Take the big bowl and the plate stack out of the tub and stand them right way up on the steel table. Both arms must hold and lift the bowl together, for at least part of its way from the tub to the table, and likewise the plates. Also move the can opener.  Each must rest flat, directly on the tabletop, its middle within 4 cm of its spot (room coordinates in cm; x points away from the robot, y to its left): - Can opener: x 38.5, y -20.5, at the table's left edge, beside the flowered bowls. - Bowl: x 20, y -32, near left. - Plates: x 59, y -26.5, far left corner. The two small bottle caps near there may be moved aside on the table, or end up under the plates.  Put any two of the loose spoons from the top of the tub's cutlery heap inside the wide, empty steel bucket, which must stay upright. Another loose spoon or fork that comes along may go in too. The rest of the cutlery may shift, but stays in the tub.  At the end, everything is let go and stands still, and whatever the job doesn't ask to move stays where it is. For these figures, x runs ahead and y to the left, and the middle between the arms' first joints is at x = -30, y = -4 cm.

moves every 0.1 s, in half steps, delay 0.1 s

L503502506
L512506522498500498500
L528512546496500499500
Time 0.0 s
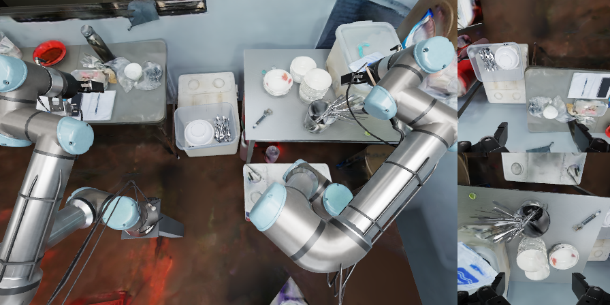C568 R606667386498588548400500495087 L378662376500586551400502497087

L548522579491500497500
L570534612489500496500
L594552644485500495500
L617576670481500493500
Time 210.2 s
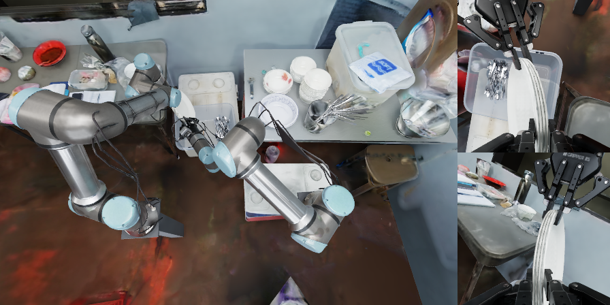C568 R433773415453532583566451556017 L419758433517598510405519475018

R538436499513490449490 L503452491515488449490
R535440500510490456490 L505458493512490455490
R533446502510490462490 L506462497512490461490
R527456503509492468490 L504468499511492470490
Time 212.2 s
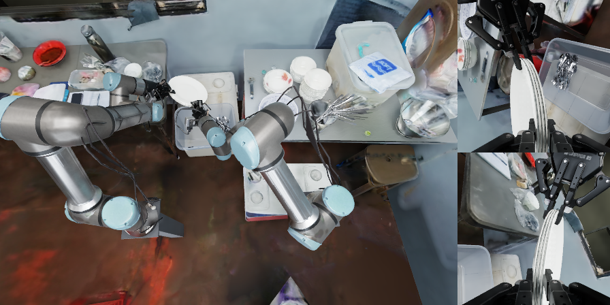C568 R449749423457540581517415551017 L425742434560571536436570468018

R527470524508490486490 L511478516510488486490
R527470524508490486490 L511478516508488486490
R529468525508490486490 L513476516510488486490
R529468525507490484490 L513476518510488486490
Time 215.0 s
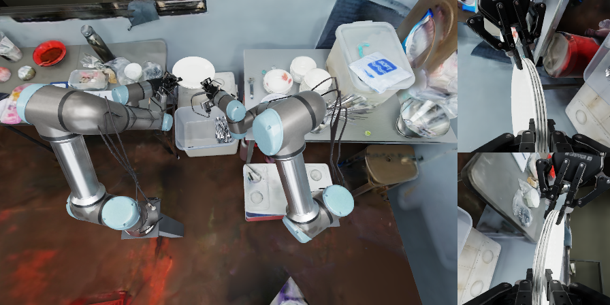C568 R463731439449540576481408535018 L436730443566544561467590470018

R509490506 L499492506504496497490
R510490508502498498490 L499492508
R510490508 L499492508
R510490508 L499494506
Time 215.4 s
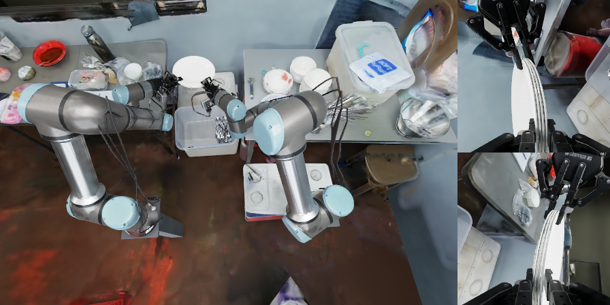C568 R464731439449540576480408535018 L437729443566544562468590470018

R509490506502498498490 L499494506
R509490506 L499492506504496497490
R509490506502500498490 L499492506
R509490506504500497490 L499492508
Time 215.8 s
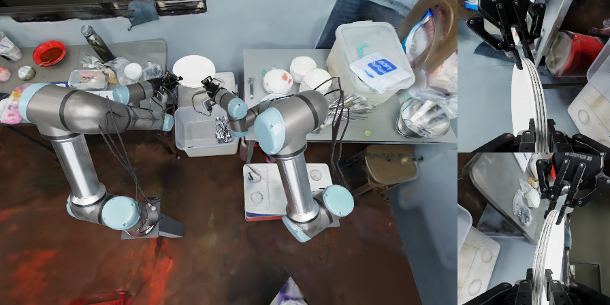C568 R464730440448540576479408534018 L437729444565543562469590471018

R509490506 L499494506
R509490506 L499494506
R509492505 L499494506
R507492505 L497494505
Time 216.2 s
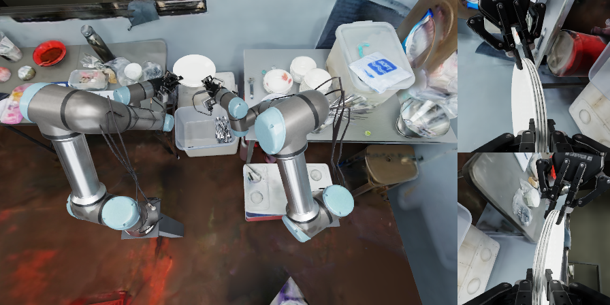C568 R465730440448540576478408534018 L438728444565542563470591471018

R507492503 L497496505
R507494503 L497496505
R507494503 L497496505
R507494503 L497496505
R505494503 L497496505
R505494503 L496496503
R504494501500500498537 L494498503
R504494501500500498537 L494498503
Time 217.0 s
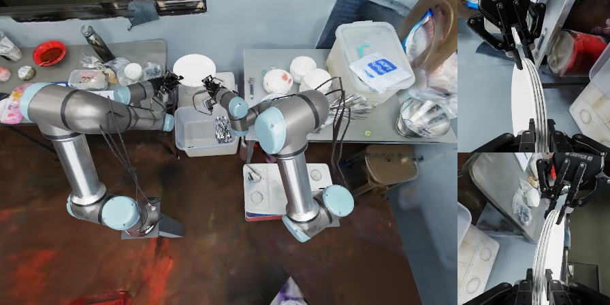C568 R465729441448540576478408533018 L438728444565542563470591471018

R504494501500500498537 L494498503
R504494501500500500537 L494496503
R502492500502500500527 L498498502
R502494500502500500513
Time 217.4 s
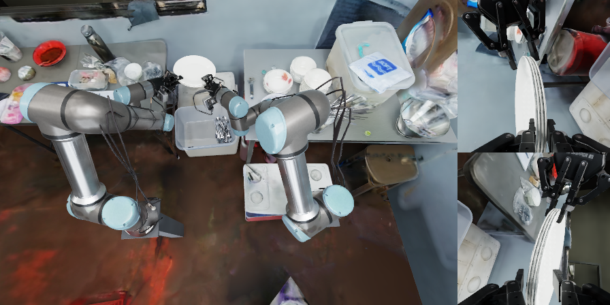C568 R465729441449541576478409534049 L437728444565542563470591471018

R502496500
hold
hold
hold
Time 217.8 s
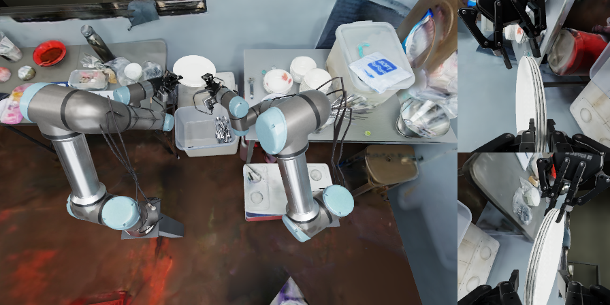C568 R465729441449540576477408533055 L437728445565542564470591471018

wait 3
R505498493
R509494484
R514490477
R518484473
R517482471
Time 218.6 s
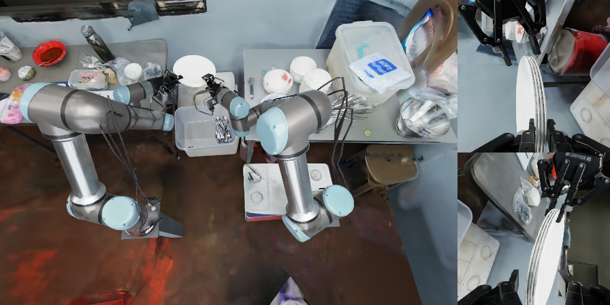C568 R467728439449540576477408533055 L437728445565542564470591471018

R519482470
R521476468
R521472468
R527452459500500500513
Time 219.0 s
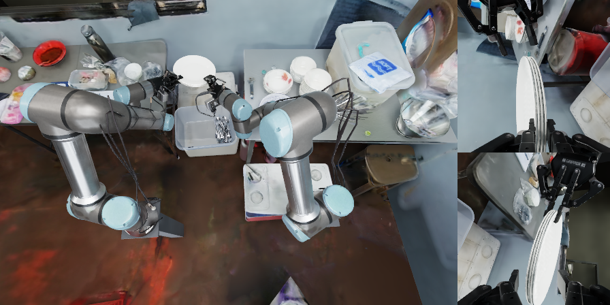C568 R469726436449540576477408533055 L437728445565542564470591471018

R532432450500500500513
R538410439498500500532
R545392431498500500532
R543396434500500500521
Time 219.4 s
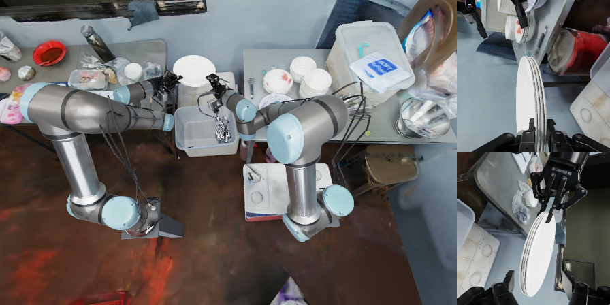C568 R473718430449540576477408533067 L437728445565542564470591471018

R540404438500500500519
R529432456500500500505
R517456471
R509476484
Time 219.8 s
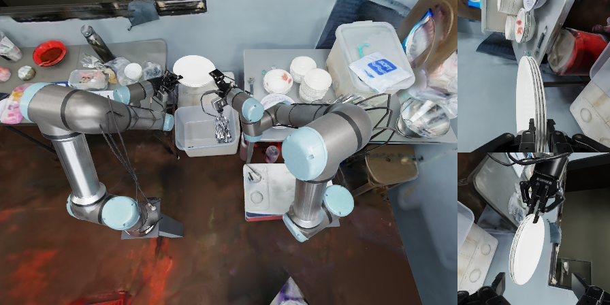C568 R478706423449540576478408533087 L437728445565542564470591471018

R505490491
R501496496
hold
hold
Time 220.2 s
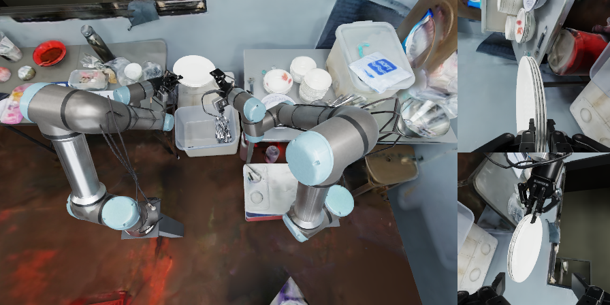C568 R478705422449540576477408533087 L437728445565542564470591471018

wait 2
L505500505
L521502525502500498490
L542506554
L570514589504502497490
L600522620504504497490
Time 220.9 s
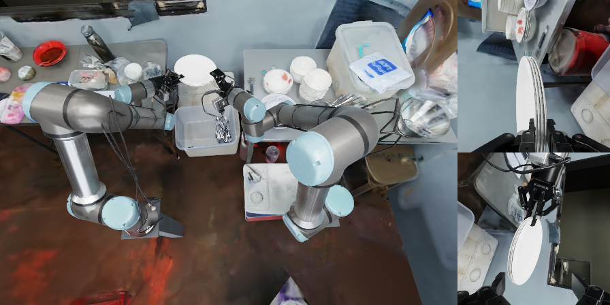C568 R478705422449540576477408533087 L439728447565541564470591472018

L631530647506506497490
L661540665505508495490
L685548673505508495490
L649540634505506495490
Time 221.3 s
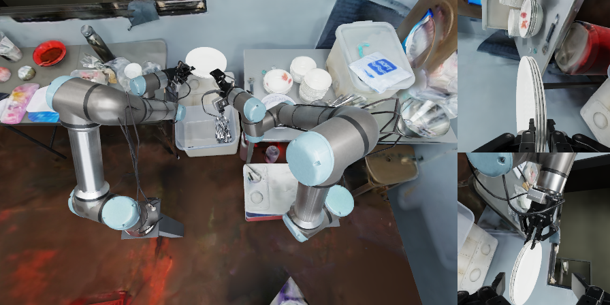C568 R478705422449540576477408533087 L456732466568539563471592475018

L663548630505506495490
L678554623505506495490
L700564623505508493490
L718570618505508493490
